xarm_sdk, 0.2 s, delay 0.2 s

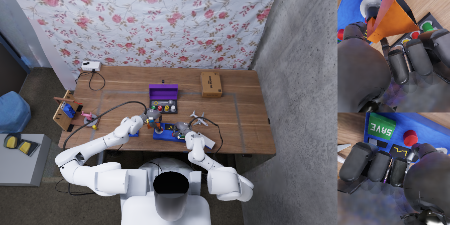R 390 -42 82, -8 30 -95, -95 27 17, 0, tips -48 -160 222, -51 -164 224, -21 -142 134, -1 -145 130, 17 -145 120. L 429 58 113, -9 -3 -100, 97 -22 -8, 35, tips -78 145 216, -78 190 217, -35 150 115, -16 152 116, 7 158 113. Camera -142 16 1306, 49 -2 -87, 0 -100 2
right.set_servo_cartesian([390.2, -41.8, 81.6, 170.1, 15.2, -108.5])
right.set_gripper_position(0)
right.move_thumb(-47.8, -160.3, 221.8)
right.move_index(-50.6, -164.1, 223.9)
right.move_middle(-20.5, -141.6, 133.7)
right.move_ring(-0.7, -144.8, 129.9)
right.move_little(17.2, -145.5, 119.6)
left.set_servo_cartesian([429.0, 58.2, 113.4, -175.2, 2.6, 77.6])
left.set_gripper_position(313)
left.move_thumb(-77.6, 145.0, 215.8)
left.move_index(-77.5, 190.4, 216.6)
left.move_middle(-35.4, 149.9, 115.0)
left.move_ring(-15.6, 151.7, 115.9)
left.move_little(7.4, 157.6, 113.5)

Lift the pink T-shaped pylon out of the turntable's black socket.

right.set_servo_cartesian([390.0, -41.6, 81.7, 170.1, 15.2, -108.4])
right.move_thumb(-48.3, -159.5, 222.3)
right.move_index(-50.4, -163.5, 223.6)
right.move_middle(-20.6, -141.7, 133.6)
right.move_little(17.2, -145.5, 119.5)
left.set_servo_cartesian([432.0, 59.2, 143.3, -175.2, 2.6, 77.6])
left.set_gripper_position(340)
left.move_thumb(-77.4, 145.4, 215.8)
left.move_index(-77.3, 189.9, 216.6)
left.move_little(7.3, 157.7, 113.4)
